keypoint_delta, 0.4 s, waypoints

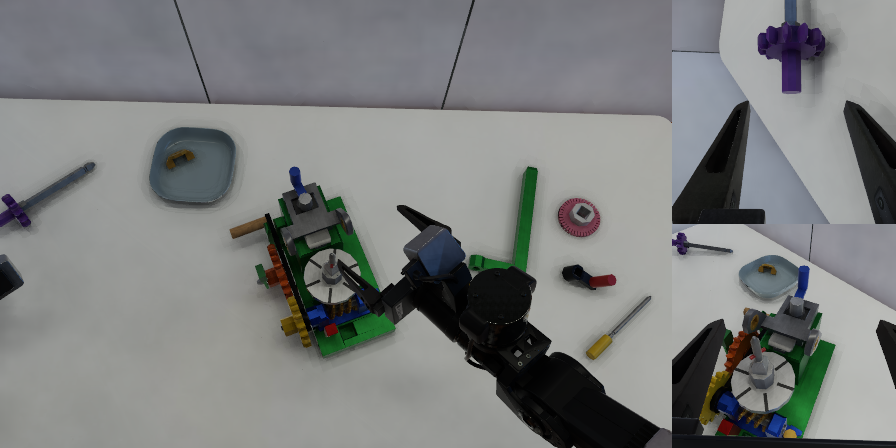R 47 660 246, -66 24 71, 73 0 68, 96. L -505 826 300, 4 52 85, 31 80 -51, 61. Camera 894, 0 93 38, 100 0 0

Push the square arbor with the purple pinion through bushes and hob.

R500500500496500497503500503 L487531542519482508527507493
